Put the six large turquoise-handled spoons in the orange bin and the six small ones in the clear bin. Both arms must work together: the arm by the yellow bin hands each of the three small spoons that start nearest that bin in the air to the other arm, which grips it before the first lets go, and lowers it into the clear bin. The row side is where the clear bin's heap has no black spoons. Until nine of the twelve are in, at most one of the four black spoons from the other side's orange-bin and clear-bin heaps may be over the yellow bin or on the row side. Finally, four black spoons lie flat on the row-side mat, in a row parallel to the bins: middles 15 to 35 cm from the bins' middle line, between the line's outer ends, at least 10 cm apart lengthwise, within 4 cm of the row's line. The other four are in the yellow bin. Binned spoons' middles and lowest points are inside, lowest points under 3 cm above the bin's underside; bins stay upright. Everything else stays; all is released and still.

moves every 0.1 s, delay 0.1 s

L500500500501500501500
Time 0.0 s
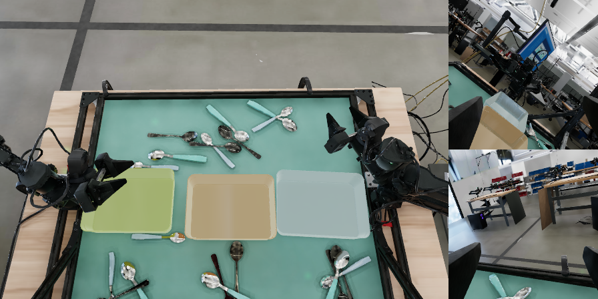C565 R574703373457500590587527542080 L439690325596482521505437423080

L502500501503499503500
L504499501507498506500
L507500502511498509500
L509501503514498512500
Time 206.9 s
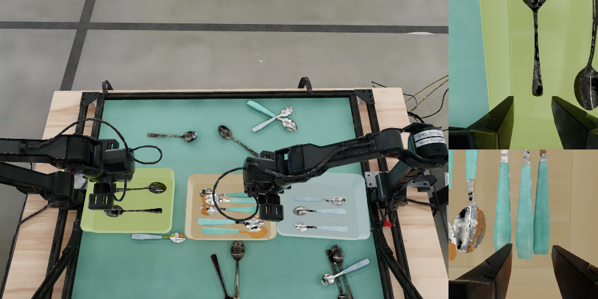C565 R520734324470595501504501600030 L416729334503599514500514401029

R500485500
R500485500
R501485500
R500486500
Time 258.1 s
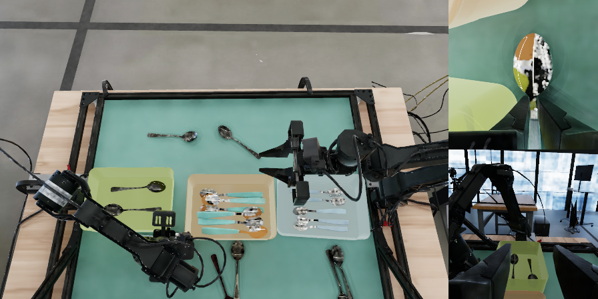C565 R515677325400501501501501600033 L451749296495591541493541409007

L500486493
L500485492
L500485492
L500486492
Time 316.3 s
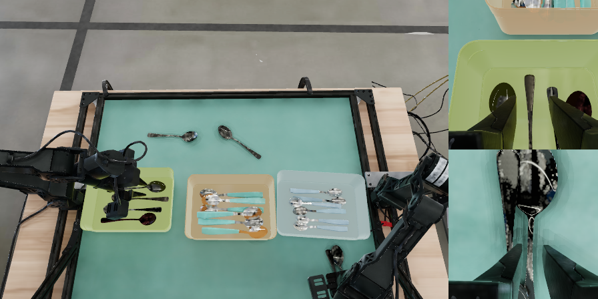C565 R571746266507600503401508485016 L439729326561579502501501400026

R500505500
R500504500500501499500
R500504500
R501504500
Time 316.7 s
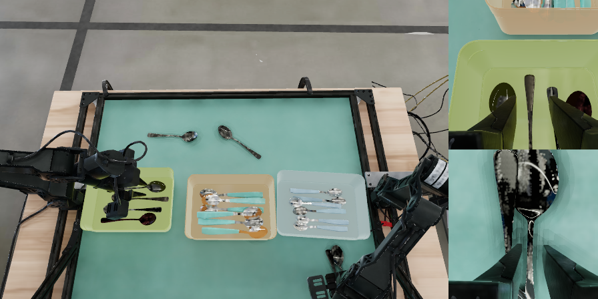C565 R572748265508600503401509486016 L439729326561579502501501400026

R501505500
R500504500
R500504500
R500504500
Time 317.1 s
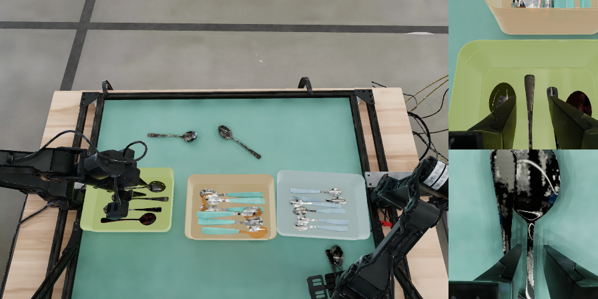C565 R572749265508600503401509487016 L439729326561579502501501400026

R501505500
R501505500
R500504500
R500503500
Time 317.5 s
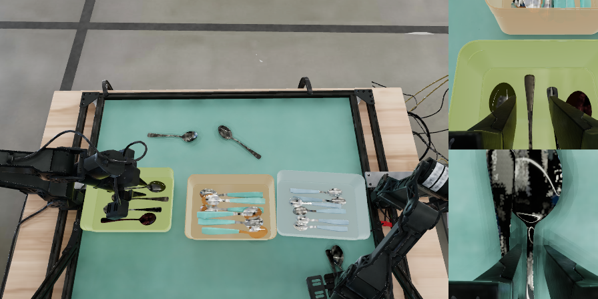C565 R572751265508600503401509487016 L439729326561579502501501400026

hold
hold
hold
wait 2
R501500500500500499484
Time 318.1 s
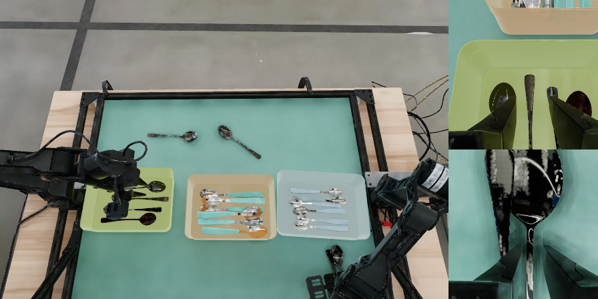C565 R572751265508600503401509487016 L439729326561579502501501400026

R500500500500500500484
R500500500500500500495
hold
hold
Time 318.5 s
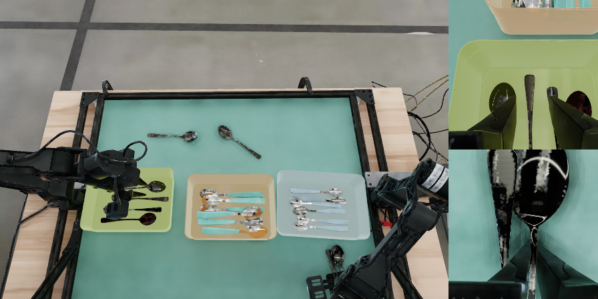C565 R572751265509600503401509487004 L439729326561579502501501400026

hold
R500494500
R501489500
R500486500
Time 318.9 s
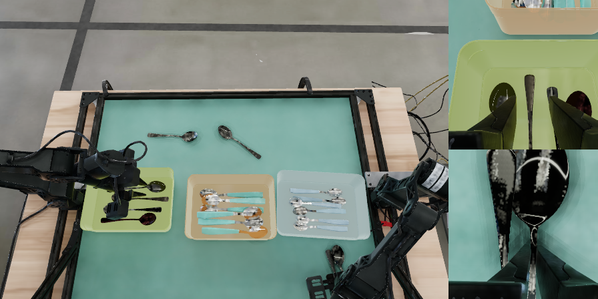C565 R572749265509600503401509487004 L439729326561579502501501400026

R499485500
R499485500
R500485500
R500485500500504500496
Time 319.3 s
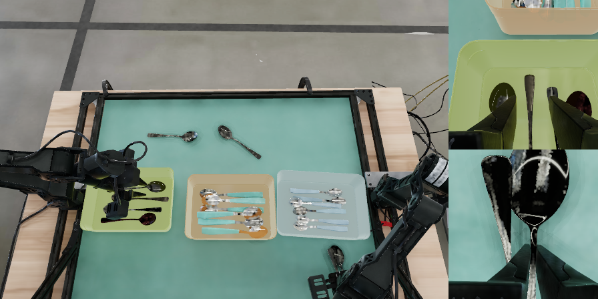C565 R572744265509600503401509487004 L439729326561579502501501400026

R500485500500507500496
R500485499500508500496
R500485500500508500496
R500486500500509500496
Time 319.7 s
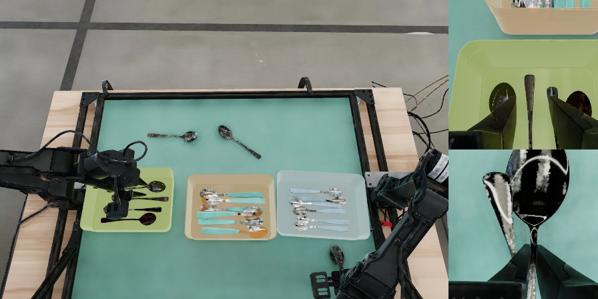C565 R572738265509600503400509496004 L439729326561579502501501400026

R499485500500509500496
R499491500501505500496
R500496500
hold
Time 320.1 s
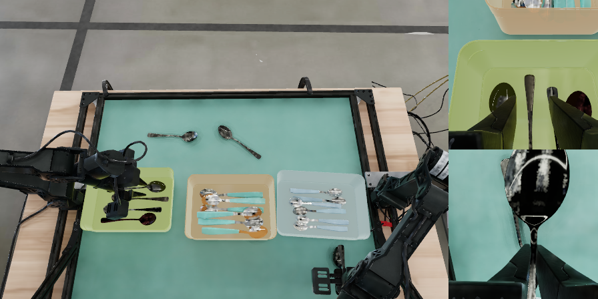C565 R572735266510599503401509505004 L439729326561579502501501400026

hold
hold
hold
hold
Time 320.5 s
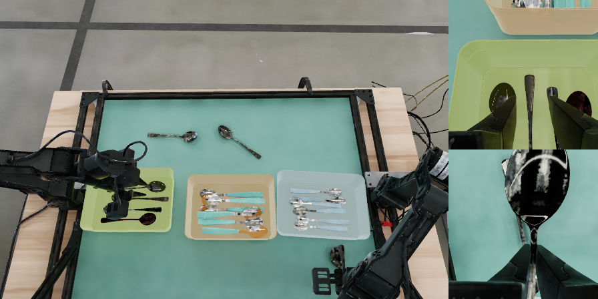C565 R572734266510599503401509505004 L439729326561579502501501400026

R498500500499502500496
R492499504500508500496
R483498509500515500496
R475497513500522501496
R468496519500529501496
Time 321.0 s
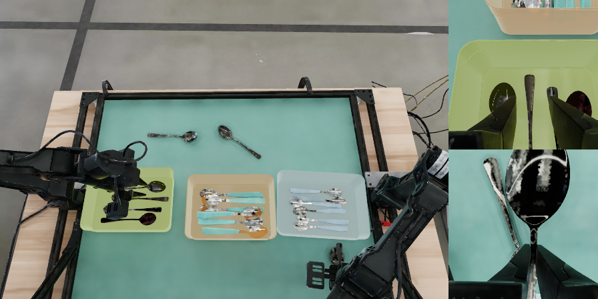C565 R566734269509600501403508522004 L439729326561579502501501400026

R463496526500535501496
R459495533500541500496
R457494541500545500496
R457492548500549501496
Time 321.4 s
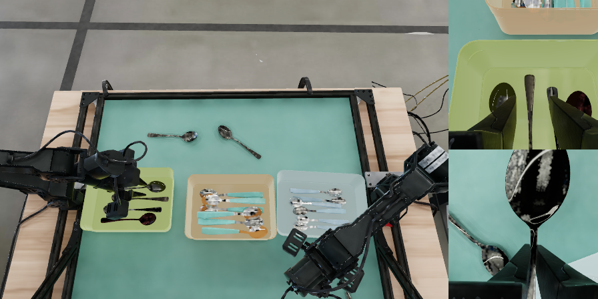C565 R550732281507600497429507570004 L439729326561579502501501400026

R459493555500551501496
R462492562499553500496
R467492568499555500496
R474492573500556500496
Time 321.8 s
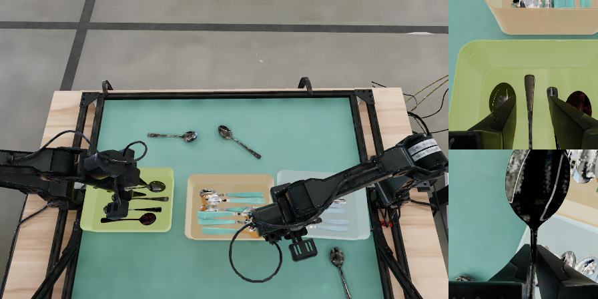C565 R535729306502600495496506600004 L439729326561579502501501400026

R481492575499556501496
R488492576499554501496
R496492576499553501496
R503492573499550501496
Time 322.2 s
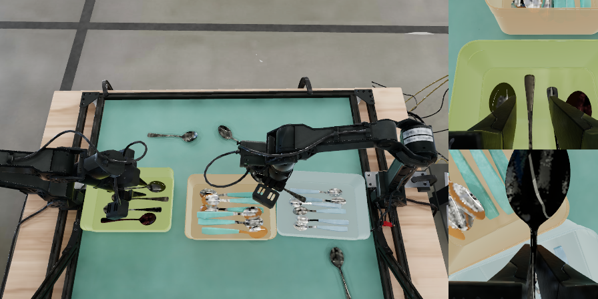C565 R530725335497600495567506574004 L439729326561579502501501400026

R509493568499547502496
R513493562499542502496
R515494554499538501496
R516494546499532501496
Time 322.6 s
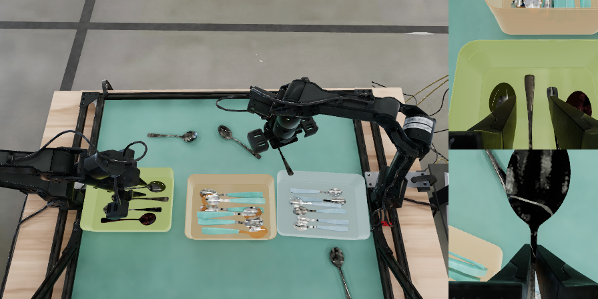C565 R535723360493600498597508523004 L439729326561579502501501400026

R515496536499526501496
R512497526499519501496
R507498515499511501496
R503500505500504500496
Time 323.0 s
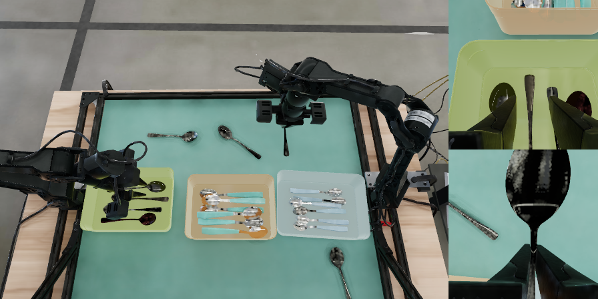C565 R540721372491600500599509494004 L439729326561579502501501400026

hold
hold
hold
hold
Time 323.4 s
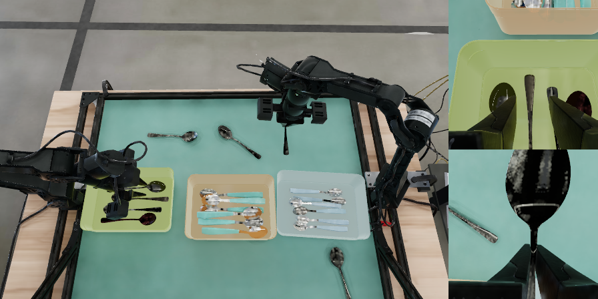C565 R540722372492600500599508494004 L439729326561579502501501400026

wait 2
R499506501
R495523503
R494544504
R496557503
R500559500
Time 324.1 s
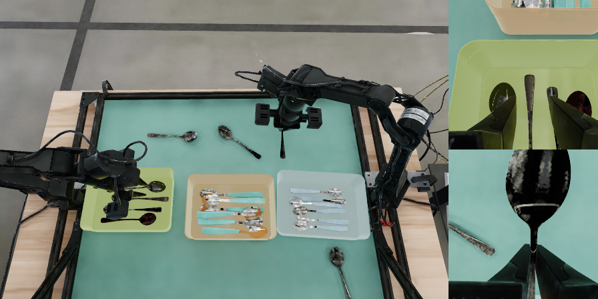C565 R539737373492600500599508494004 L439729326561579502501501400026

R503550498
R503533498
R501514499
R500502500
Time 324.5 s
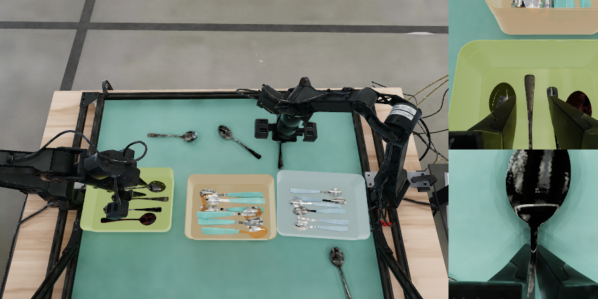C565 R540751372492600500599508494004 L439729326561579502501501400026

hold
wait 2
R499499500500500500521
R500500500500500500521
R500500501500500500516
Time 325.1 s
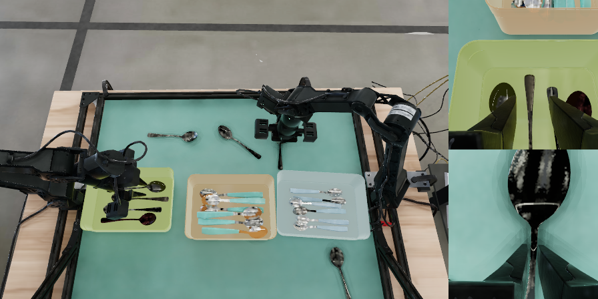C565 R540751372492600500599508494022 L439729326561579502501501400026

hold
hold
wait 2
R500494500
R500488499
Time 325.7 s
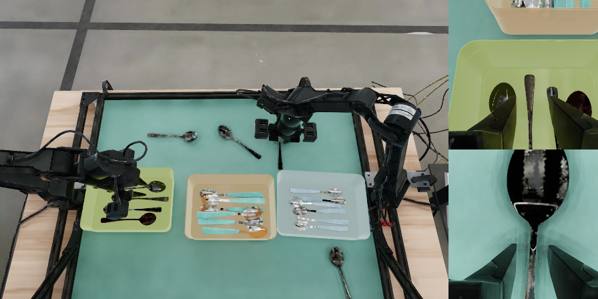C565 R540750372492600500599508494024 L439729326561579502501501400026

R500485500
R500486500
R500486500
R501486499
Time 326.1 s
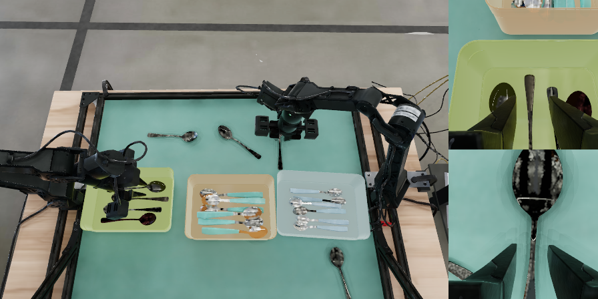C565 R540744372492600500599508494024 L439729326561579502501501400026

R501486500500494500500
R500486500501489500500
R500486500502486500500
R500485499502486500500
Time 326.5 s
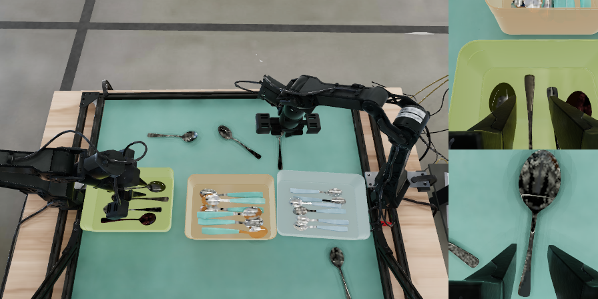C565 R540739372492600500599508506024 L439729326561579502501501400026

R500486499501486500500
R500485500501486500500
R500486500501486500500
R500485500502486500500
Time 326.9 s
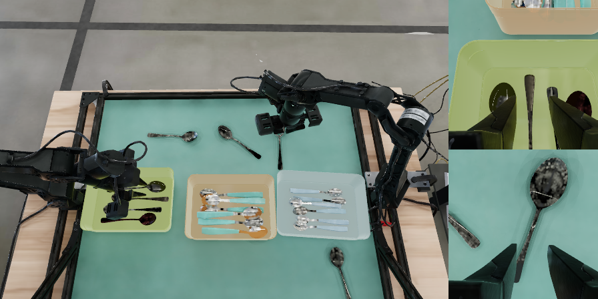C565 R540733372492600500596508525024 L439729326561579502501501400026

R501486499502486500500
R500486500502486500500
R500491500501492500500
R500497500
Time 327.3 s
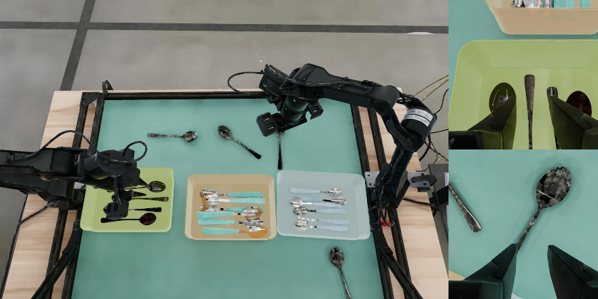C565 R540728372492600500590508543024 L439729326561579502501501400026

hold
hold
hold
hold
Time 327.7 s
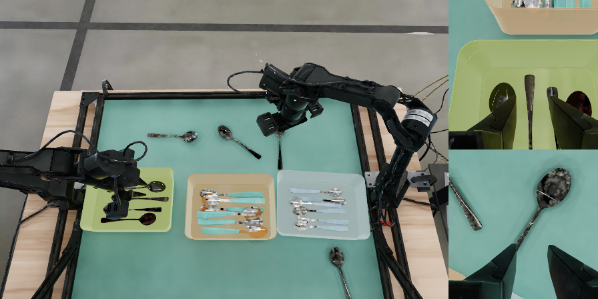C565 R540728372492600500591508541024 L439729326561579502501501400026

R499500497500498500500
R495500488500492500500
R490501476500484500500
R487502464500476500500
R486502453500469501500
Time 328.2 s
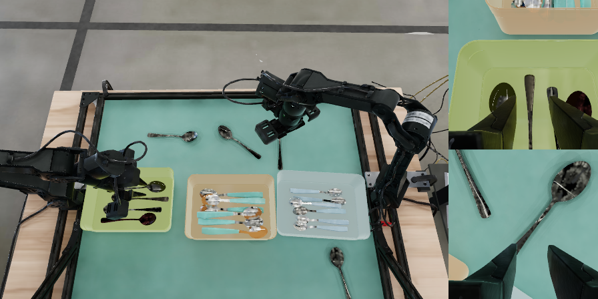C565 R537728364492600498581507558024 L439729326561579502501501400026

R486502442500463501500
R489503434500458501500
R494503428500453502500
R501503423499450502500
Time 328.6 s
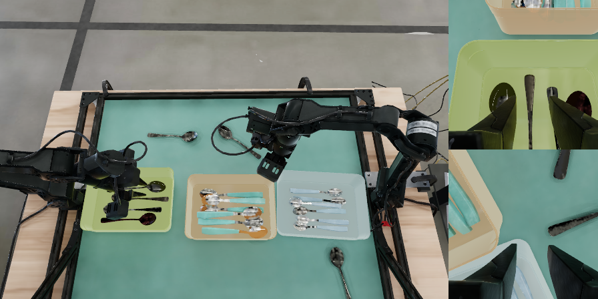C565 R533729339493599493536509593024 L439729326561579502501501400026

R509504421499447503500
R518504421499446503500
R526504424499445503500
R533504428499446503500
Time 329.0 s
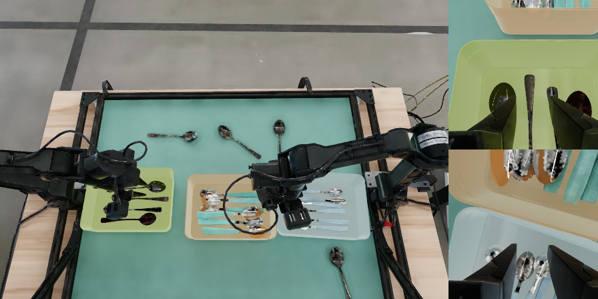C565 R538731308497599486462512592024 L439729326561579502501501400026

R539505435498447503500
R543504442497448504500
R545504450497451503500
R545504459497456503500
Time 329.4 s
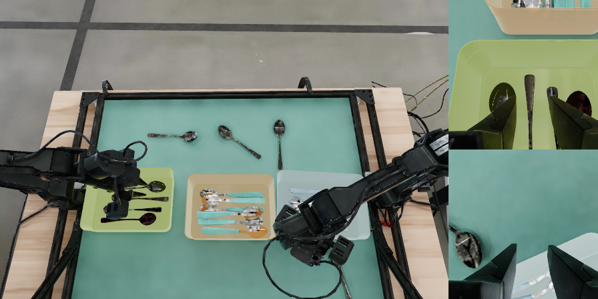C565 R554732284505598483410512542024 L439729326561579502501501400026

R543504467497461503500
R538504475497466502500
R532503481498472502500
R523502488498480501500
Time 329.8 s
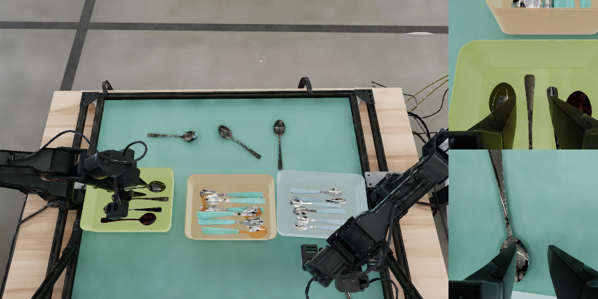C565 R569734273511598482401510494024 L439729326561579502501501400026

R514501493499489501500
R505500498500496500500
hold
hold
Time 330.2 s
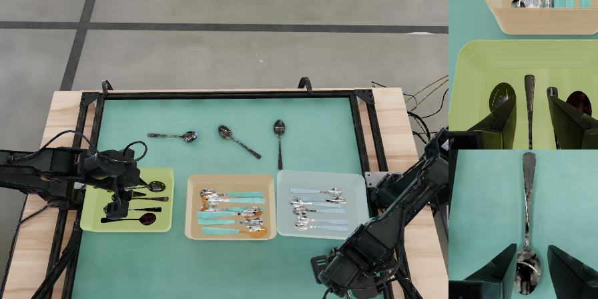C565 R573734272512598483402510485024 L439729326561579502501501400026

hold
hold
R501506498499500499500
R503511497498499499500
R503511497
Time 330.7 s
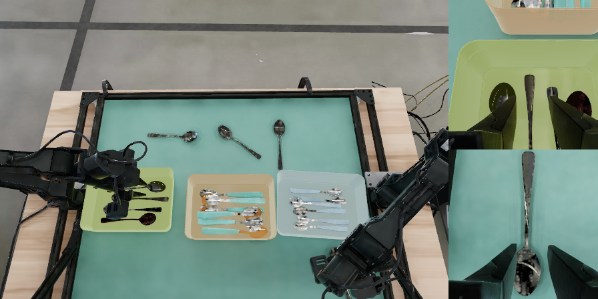C565 R573736271513597481402510484024 L439729326561579502501501400026

R502511497498500498500
R502512498498500498500
R503510498
R502509498498499498500
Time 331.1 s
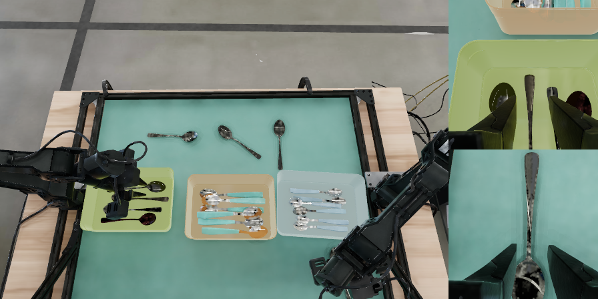C565 R574740270515597479402511484024 L439729326561579502501501400026

R502509498
R502509498498500498500
R502508499
R501507499498500498500
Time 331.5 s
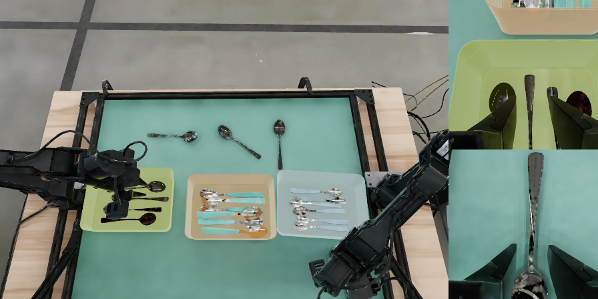C565 R575744269517596477402513483024 L439729326561579502501501400026

R501507499
R501505500
R501504500499499499500
R500505500
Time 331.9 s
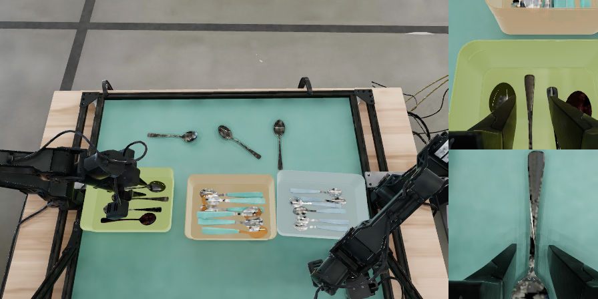C565 R575746269519595476403515483024 L439729326561579502501501400026

R501505500498500498500
R501504500
R500504500
R500504500
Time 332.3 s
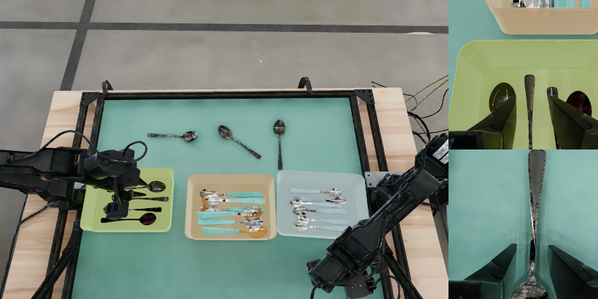C565 R575747269520594474403516483024 L439729326561579502501501400026

R500504500
R500504500
R500504500
R500505500
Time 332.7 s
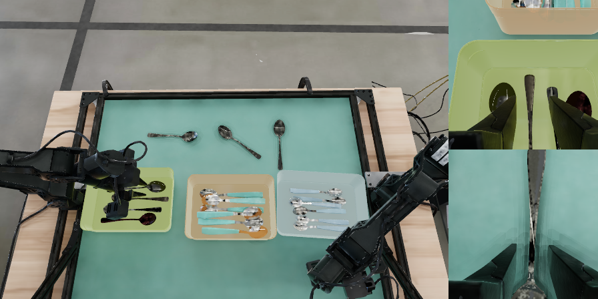C565 R575749269520594474403516482024 L439729326561579502501501400026

R500505500
R501505500
R500504500
R500502500
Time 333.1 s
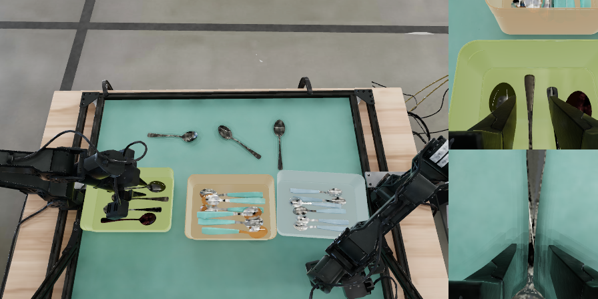C565 R575751269520594474403516482024 L439729326561579502501501400026

hold
hold
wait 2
R500500500500499500476
R500500500500499500476
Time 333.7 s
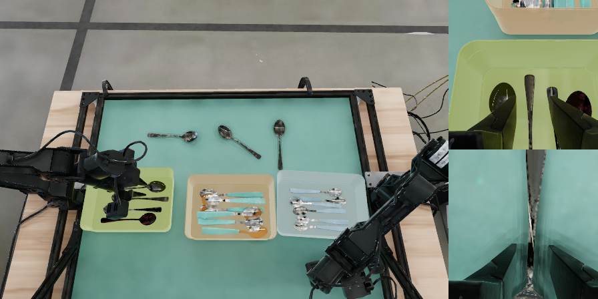C565 R575751269520594474403516482012 L439729326561579502501501400026

R500500500500500500488
hold
hold
hold
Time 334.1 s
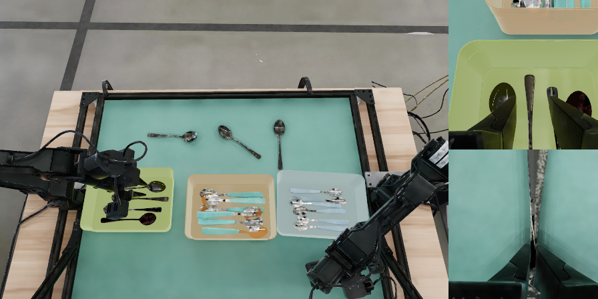C565 R575751269521594474403516482004 L439729326561579502501501400026

R500495501
R500490501
R500487500
R500486500
R500486499
